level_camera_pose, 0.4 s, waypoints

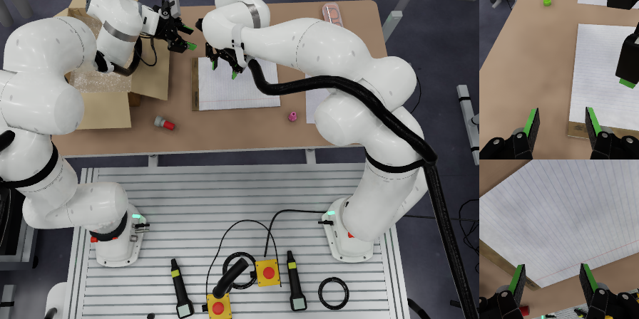R -55 998 637, -11 97 -20, 87 0 -49, 69. L -169 972 749, 73 67 15, 20 0 -98, 60. Camera 1069, 0 95 31, 100 0 0
R486749409489597480587500451069 L458743437573567515520500402060

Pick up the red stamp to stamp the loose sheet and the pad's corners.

R474749397468592479559502419068 L458743438573567515520500402060
